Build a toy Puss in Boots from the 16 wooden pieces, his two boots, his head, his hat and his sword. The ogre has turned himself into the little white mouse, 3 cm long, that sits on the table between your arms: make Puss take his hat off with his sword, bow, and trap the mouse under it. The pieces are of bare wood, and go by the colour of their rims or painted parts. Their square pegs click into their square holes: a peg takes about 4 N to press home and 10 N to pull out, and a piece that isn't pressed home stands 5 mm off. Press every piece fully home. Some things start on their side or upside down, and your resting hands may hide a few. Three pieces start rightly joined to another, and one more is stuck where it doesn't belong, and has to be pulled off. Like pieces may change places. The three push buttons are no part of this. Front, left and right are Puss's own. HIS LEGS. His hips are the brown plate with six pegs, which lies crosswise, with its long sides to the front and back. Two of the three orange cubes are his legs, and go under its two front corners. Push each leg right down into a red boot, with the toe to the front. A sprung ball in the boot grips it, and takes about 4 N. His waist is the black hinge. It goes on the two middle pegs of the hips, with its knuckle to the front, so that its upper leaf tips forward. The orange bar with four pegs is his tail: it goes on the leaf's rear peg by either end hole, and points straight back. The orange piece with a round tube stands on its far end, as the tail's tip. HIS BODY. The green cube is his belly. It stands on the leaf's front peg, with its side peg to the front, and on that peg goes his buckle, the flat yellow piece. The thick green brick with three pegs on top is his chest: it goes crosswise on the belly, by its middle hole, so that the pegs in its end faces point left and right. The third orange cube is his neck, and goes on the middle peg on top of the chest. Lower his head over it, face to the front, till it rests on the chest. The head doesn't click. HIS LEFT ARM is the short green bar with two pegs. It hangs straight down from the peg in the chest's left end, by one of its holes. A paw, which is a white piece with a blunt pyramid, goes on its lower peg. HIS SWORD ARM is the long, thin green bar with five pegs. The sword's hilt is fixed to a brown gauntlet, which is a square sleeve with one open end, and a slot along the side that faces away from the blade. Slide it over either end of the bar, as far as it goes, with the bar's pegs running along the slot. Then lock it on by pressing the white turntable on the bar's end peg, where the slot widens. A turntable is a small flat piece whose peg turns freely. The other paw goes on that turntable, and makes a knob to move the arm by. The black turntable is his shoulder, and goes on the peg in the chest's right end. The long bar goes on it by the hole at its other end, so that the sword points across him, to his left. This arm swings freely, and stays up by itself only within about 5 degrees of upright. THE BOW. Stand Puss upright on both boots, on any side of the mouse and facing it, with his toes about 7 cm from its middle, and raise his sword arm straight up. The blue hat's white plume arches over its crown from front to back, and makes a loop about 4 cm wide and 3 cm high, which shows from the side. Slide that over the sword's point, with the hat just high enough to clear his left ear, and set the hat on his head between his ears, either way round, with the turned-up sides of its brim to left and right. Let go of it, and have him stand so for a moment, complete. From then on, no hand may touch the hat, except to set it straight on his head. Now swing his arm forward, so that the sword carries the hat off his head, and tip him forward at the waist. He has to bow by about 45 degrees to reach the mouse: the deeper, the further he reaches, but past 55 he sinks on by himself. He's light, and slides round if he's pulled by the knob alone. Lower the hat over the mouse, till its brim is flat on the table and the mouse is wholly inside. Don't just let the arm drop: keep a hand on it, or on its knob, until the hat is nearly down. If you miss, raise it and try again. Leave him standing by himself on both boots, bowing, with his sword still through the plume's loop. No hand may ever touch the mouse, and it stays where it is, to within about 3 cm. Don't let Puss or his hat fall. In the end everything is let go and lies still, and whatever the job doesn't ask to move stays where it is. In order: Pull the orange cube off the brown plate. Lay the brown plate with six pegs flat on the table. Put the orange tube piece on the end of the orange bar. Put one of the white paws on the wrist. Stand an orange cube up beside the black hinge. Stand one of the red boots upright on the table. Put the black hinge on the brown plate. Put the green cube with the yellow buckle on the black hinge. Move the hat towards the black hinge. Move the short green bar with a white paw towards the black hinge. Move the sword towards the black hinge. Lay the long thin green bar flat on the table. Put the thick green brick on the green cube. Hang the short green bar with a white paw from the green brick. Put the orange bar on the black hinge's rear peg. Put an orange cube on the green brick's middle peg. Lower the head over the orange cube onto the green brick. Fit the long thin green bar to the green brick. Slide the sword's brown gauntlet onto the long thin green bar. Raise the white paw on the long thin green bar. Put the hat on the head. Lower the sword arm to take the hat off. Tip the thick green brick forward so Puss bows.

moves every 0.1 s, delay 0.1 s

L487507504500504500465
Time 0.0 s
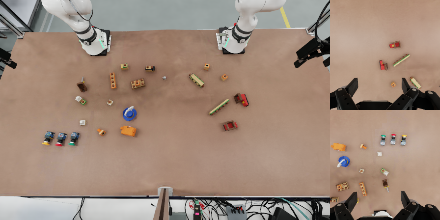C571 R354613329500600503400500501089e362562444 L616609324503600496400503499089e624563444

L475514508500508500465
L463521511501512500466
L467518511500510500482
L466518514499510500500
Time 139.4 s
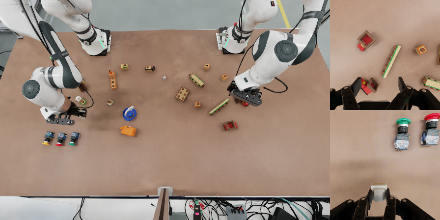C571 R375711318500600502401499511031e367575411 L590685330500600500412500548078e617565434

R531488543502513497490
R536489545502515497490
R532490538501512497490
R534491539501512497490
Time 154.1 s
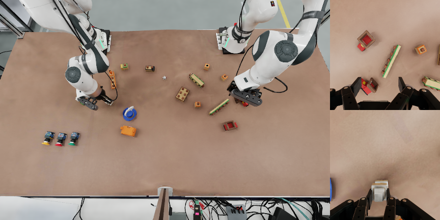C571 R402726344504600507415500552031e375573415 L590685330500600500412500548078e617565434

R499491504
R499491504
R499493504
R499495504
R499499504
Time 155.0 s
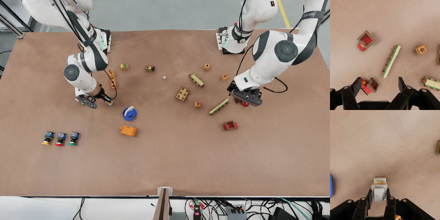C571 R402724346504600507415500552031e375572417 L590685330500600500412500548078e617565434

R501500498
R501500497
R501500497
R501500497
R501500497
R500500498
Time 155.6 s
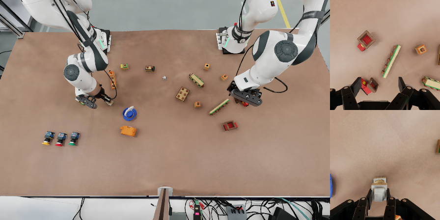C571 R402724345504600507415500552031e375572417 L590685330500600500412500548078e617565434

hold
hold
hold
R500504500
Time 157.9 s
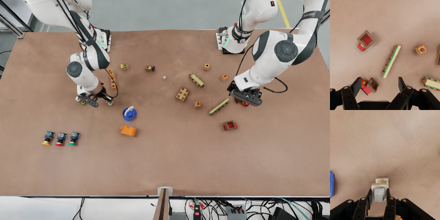C571 R403726345504600502414502550031e376572417 L590685330500600500412500548078e617565434

R496502499
R498502500
R499502500
hold
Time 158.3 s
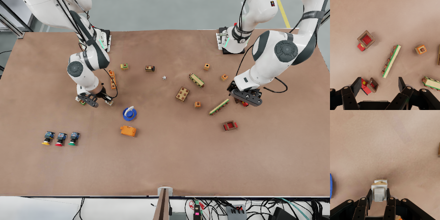C571 R402726345502600501414501551031e376572417 L590685330500600500412500548078e617565434

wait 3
R500502500
R500503500
R500504500
R500504500
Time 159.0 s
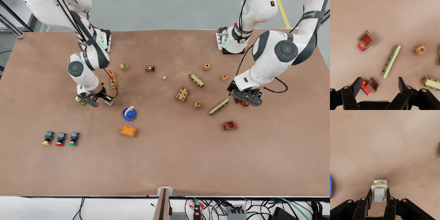C571 R402726345501600500414501551031e376572417 L590685330500600500412500548078e617565434

R500505499
R501505499
R501505499
R501505499
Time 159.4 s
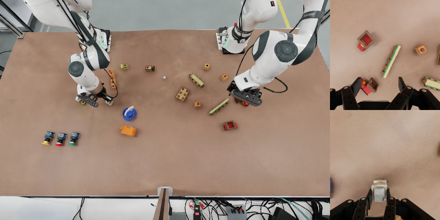C571 R402727345501600500414501551031e376572417 L590685330500600500412500548078e617565434

R500504499
R500504499
R500503499
R500502498
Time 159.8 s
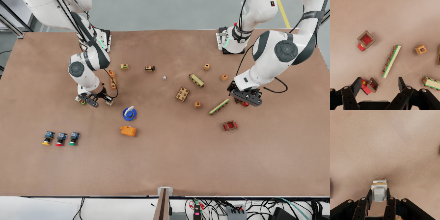C571 R402727345501600500414501551031e376573416 L590685330500600500412500548078e617565434

R500502498
R500502498
R500502498
R501502498
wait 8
R500503500
R500505500
R500507501
R500510503
R499512504
R499515505
R499514505
R499514505
R499514505
R499514505
R499514505
R499514505
R499511503
R500507501
R500503501
R500499500
hold
hold
R500500501
R500501501
hold
hold
hold
hold
R500503500
R500505499
R500508499
R500511499
R501514500502500500490
R501517500504500499490
R501517500503500501490
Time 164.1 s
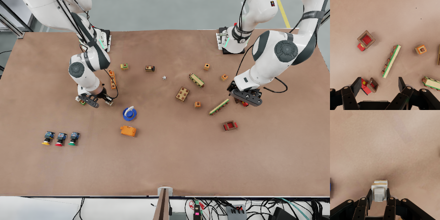C571 R402727345501600501414501551031e376573416 L590685330500600500412500548078e617565434

R501517500502500502490
R501517500500500502490
R500517500498500502490
R500517500497500500490
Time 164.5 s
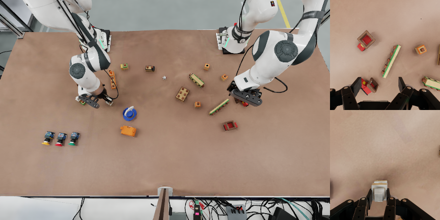C571 R402727345500600501414499551031e377573416 L590685330500600500412500548078e617565434

R500517500496500498490
R500517501497500497490
R500517502499500496490
R499517503501500495490
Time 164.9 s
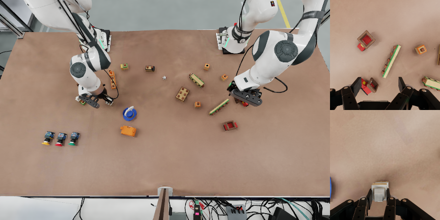C571 R403727344500600499414500551031e377573416 L590685330500600500412500548078e617565434

R499517504502500495490
R499517504503500497490
R499518506505500499490
R498518507503500500490
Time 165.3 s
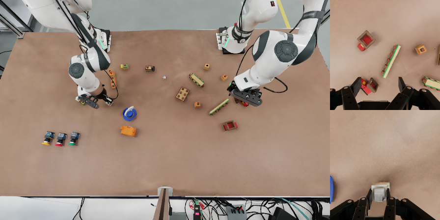C571 R403727343502600499414502551031e376573415 L590685330500600500412500548078e617565434

R498518507502500500490
R497512508
R497507509
R497503508
R497499508
R497499509
R497499509
R497500509
R497501508
R497501509
R497501508
R497501509
R497501508
R497501508
R497501509
R497501508
R497501508
R497501509
R497501508
R497501508
R497501508
R497501508
R497498508
R497495508
R497492508
R497488508
R497488508
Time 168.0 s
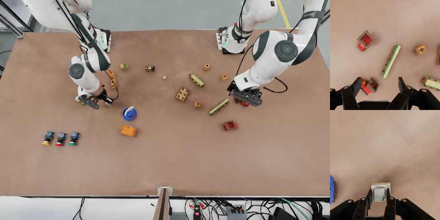C571 R403727343502600500414502551031e376574415 L590685330500600500412500548078e617565434

R497488508
R497488507
R497488507
R497488507
R497488507
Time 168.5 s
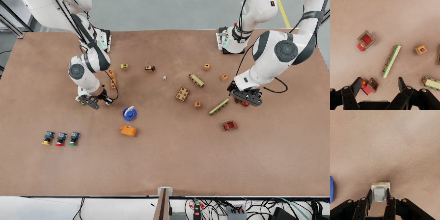C571 R403727343502600501414501551031e376573415 L590685330500600500412500548078e617565434

R498488506
R498489504
R498492504
R498496504
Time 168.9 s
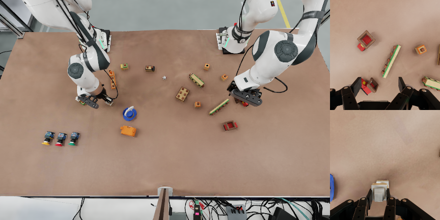C571 R403725344502600501414501551031e376572417 L590685330500600500412500548078e617565434

R499499503
R500501502
R501502500
R502502498
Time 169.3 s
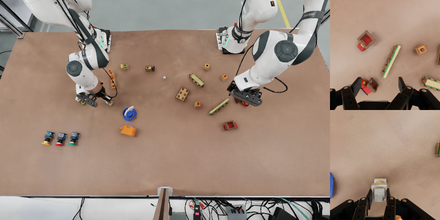C571 R402724345502600501414501551031e375571418 L590685330500600500412500548078e617565434

R502502498
R502502498
R502502498
R502502498
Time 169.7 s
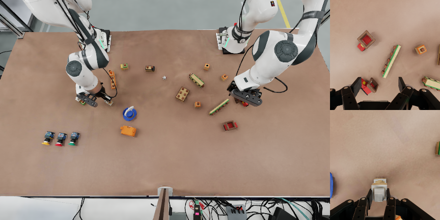C571 R402724345502600502414501551031e375571418 L590685330500600500412500548078e617565434

R502502498
R502502497
R501502497
R501502498
R501502498
R501502499
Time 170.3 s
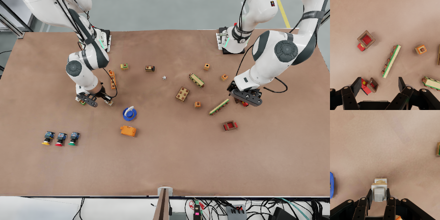C571 R402724345502600501414501551031e375572418 L590685330500600500412500548078e617565434

R501502499
R500506499
R500509499
R500508499
R500502499
R500495498
R500492497
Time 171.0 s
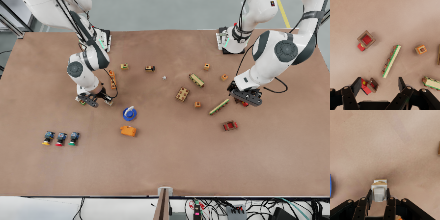C571 R402726345502600501414501551031e376572417 L590685330500600500412500548078e617565434

R500492498
R500494500
R500496501
R500496501
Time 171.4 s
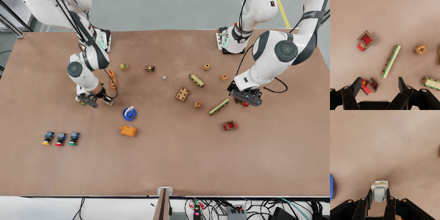C571 R402725344502600501414502551031e376572417 L590685330500600500412500548078e617565434

R500496501
R500496501
R500496501
R500496501
R500496502
R500496502
R499496502
R499497502
R499497502
R499498501
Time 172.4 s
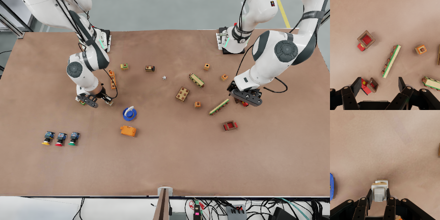C571 R403725344502600501414501551031e375572417 L590685330500600500412500548078e617565434

hold
hold
hold
hold
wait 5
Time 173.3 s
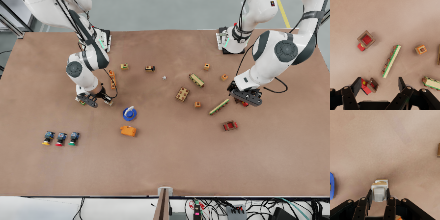C571 R402724345502600501414501551031e375572418 L590685330500600500412500548078e617565434

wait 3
R500502501
R501505502501500501490
R501508503
R502508502501499502490
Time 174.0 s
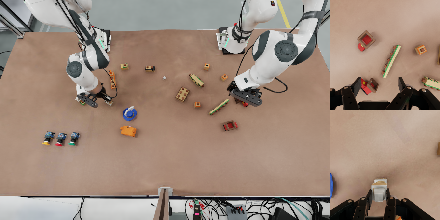C571 R402725345502600502414501551031e375572418 L590685330500600500412500548078e617565434

R502508501
R503508500
R502508499
R502508499
R502508499
R502508499
R502507499
R502507498
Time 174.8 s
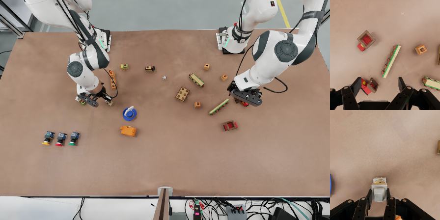C571 R403725346502600503414500550031e376572417 L590685330500600500412500548078e617565434

R501506497
R500504495
R500502494
R501500494
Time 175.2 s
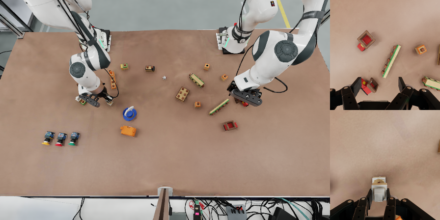C571 R403727347500600503413499550031e376573416 L590685330500600500412500548078e617565434

R501500496
hold
hold
hold
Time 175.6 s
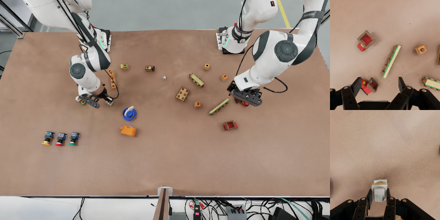C571 R403727345500600503414499550031e377573416 L590685330500600500412500548078e617565434

hold
hold
R499500501
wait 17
R500500501
hold
R500501501
R500502501
R500503501
R500504501
R500505501
R500506502
R500506502
R500506502
R500506502
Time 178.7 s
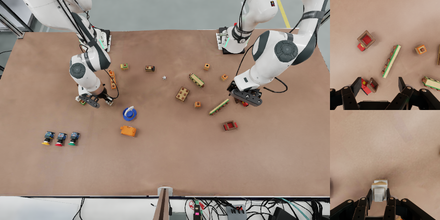C571 R403727345500600502414500550031e377573416 L590685330500600500412500548078e617565434

R500506502
R500506502
R500506502
R500506502
R500506502
R500506502
R500506502
R500506502
R500506502
R500506502
R500502502
R500499502
R500495502
R500491502
R500491502
R500490502
R500491502
R500492502
R500492502
R500492502
R500492502
R500492502
R500492502
R500492502
R500493500
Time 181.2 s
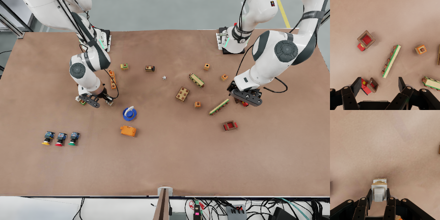C571 R402727346500600503414498550031e376573416 L590685330500600500412500548078e617565434

R501493498
R501495498
R501497499
hold
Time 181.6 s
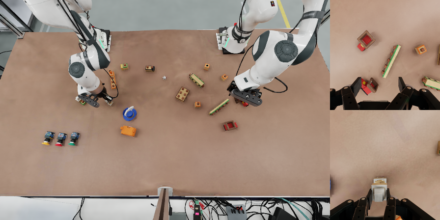C571 R403725346500600503414499550031e376572417 L590685330500600500412500548078e617565434

hold
hold
hold
hold
hold
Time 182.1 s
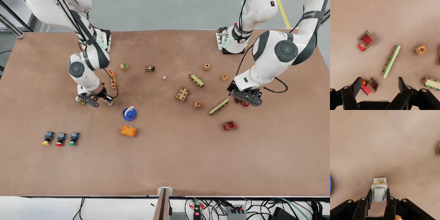C571 R402725346500600503414499550031e376572417 L590685330500600500412500548078e617565434

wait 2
R501504499500501499490
R501507499
R501508499
R502508499
R502508498
R502508497
R502507496
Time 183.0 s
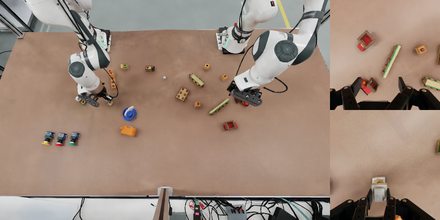C571 R402726347500600503414498550031e376572417 L590685330500600500412500548078e617565434

R503507496
R503507496
R502507497
R502506497
R502505498
R501502498
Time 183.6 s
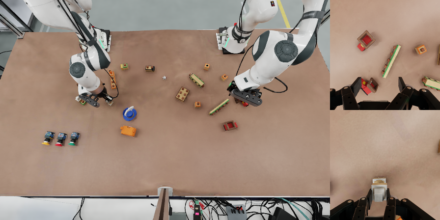C571 R403727346501600503414499551031e376573416 L590685330500600500412500548078e617565434

R501501498
R501501498
R501501498
R501501498
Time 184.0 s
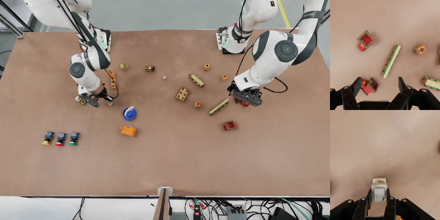C571 R403727346501600503414500552031e376573416 L590685330500600500412500548078e617565434

R501501498
hold
hold
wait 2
R499502500
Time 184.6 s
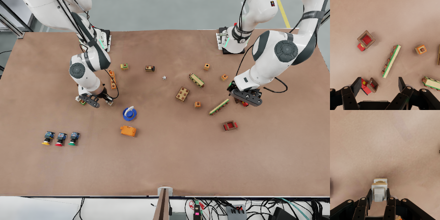C571 R403727345501600502414500551031e376573416 L590685330500600500412500548078e617565434

R499503501
R499504501
R499505501
R499506501
R499507502
R499508502
R499508502
R499508503
R498508503
R498507504
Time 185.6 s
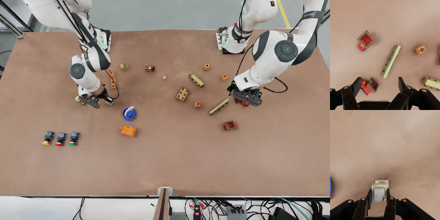C571 R403727345501600502414500551031e377573415 L590685330500600500412500548078e617565434

R498507505
R498507505
R498507505
R498507505
R498507505
R498507505
R498507505
R498507505
R498507505
R498504505
R498501505
R498497505
R498493505
R498492505
R498492505
R498493505
R498494505
R498494505
R498494505
R498494505
R498494505
R498494505
R498494504
R498494503
R499495502
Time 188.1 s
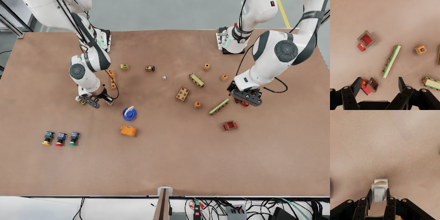C571 R403727346501600504414499551031e376573416 L590685330500600500412500548078e617565434

R499496501
R499497501
R499499502
hold
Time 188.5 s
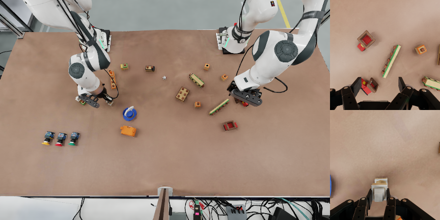C571 R403726346501600503414499551031e376572417 L590685330500600500412500548078e617565434

hold
hold
hold
hold
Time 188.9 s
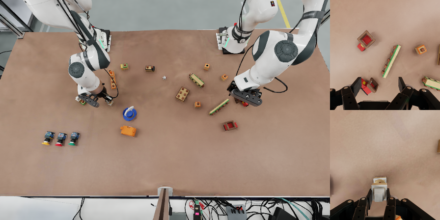C571 R403726346501600503414499551031e376572417 L590685330500600500412500548078e617565434

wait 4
R500502498
R500505498500499500490
R500505498
R499506498
R500506498
R500506498
R500506498
R500506498
R500506498
R499506498
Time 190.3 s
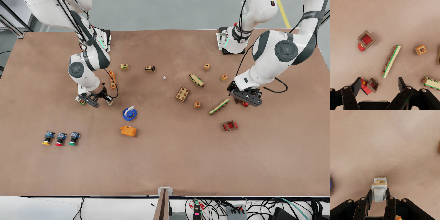C571 R403726346501600503414499550031e376572417 L590685330500600500412500548078e617565434

R500505498
R500503498
R500501497
R501500497
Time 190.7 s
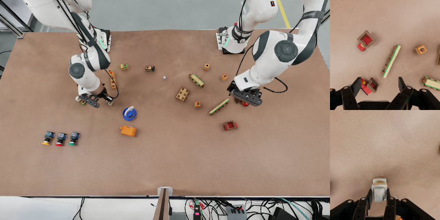C571 R403727346501600503414499550031e376573416 L590685330500600500412500548078e617565434

R501500498
hold
hold
hold
hold
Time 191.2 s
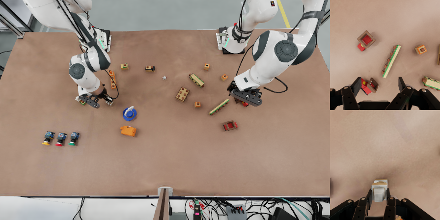C571 R403727346501600503414499550031e376573416 L590685330500600500412500548078e617565434

hold
hold
R499500502
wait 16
R499500502
R499500502
hold
hold
hold
hold
hold
R500501501
R500502501
R500502501
R500503501
R500504501
R500505501
R500506501
R500507501
R500507501
R500507501
R500507501
R500507501
R500507501
R500507501
R500507501
R500507501
R500507501
R500507501
R500507501
R500507501
R500507501
R500504501
R500501501
R500497500
R500493500
R499492500
R500492499
R500493497
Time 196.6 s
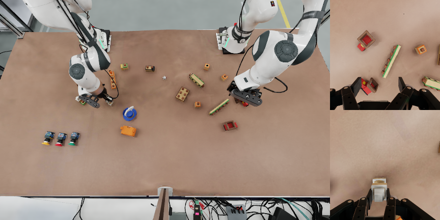C571 R402727347500600505414498550031e376573416 L590685330500600500412500548078e617565434

R501494496
R501494496
R501494496
R501494496
R501494496
R501494496
R501494496
R501494496
R501495497
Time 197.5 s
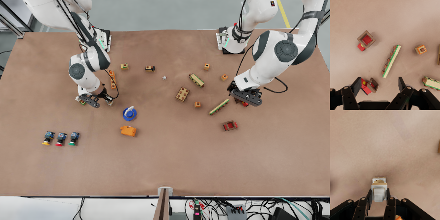C571 R403726346501600504414498550031e376573416 L590685330500600500412500548078e617565434

R500497498
hold
hold
R500502499
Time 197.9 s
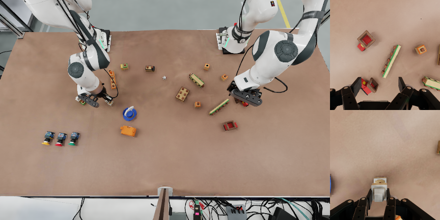C571 R403725346501600504414499550031e376572417 L590685330500600500412500548078e617565434

R500502499
R501502498
R501502498
R501502498
R500502499
R500502499
R500502499
R500505499
R500507499502501499490
R500508499
R500508499
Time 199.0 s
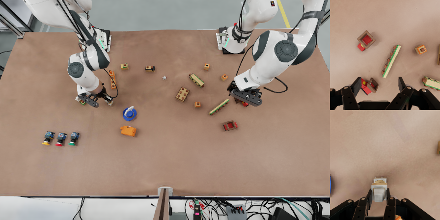C571 R402726346501600503414499550031e376572417 L590685330500600500412500548078e617565434

R501507499
R502506498
R503505498
R504504497
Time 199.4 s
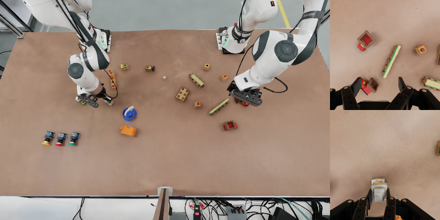C571 R401727346501600504414499551031e376573416 L590685330500600500412500548078e617565434

R504504497
R504504497
R504503497
R503502497
R503501498
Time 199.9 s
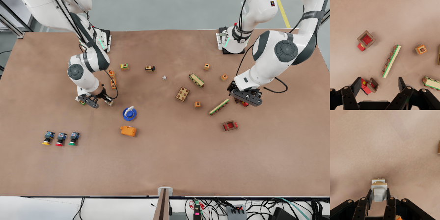C571 R402727346502600505414499551031e376573416 L590685330500600500412500548078e617565434

hold
hold
R500500502
R500500502
